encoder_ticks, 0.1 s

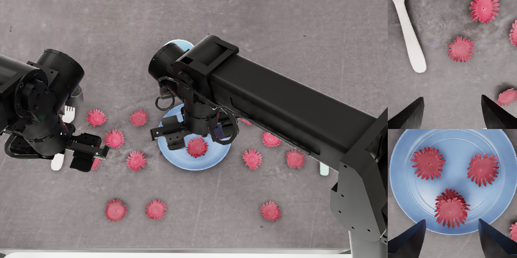R joints 45 118 97 -69 0 30, 276 -19 62, -2 0 -100, 27 -96 0, 52. L joints -23 85 64 -69 0 -7, 226 212 94, -1 0 -100, -25 -97 0, 57. Camera -5 6 730, 42 -2 -91, 0 -100 2
2566,3393,3157,1261,2044,2388,52,1787,3015,2777,1258,2044,1964,57

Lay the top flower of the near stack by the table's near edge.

2565,3387,3146,1271,2049,2390,53,1787,3014,2777,1257,2044,1965,57
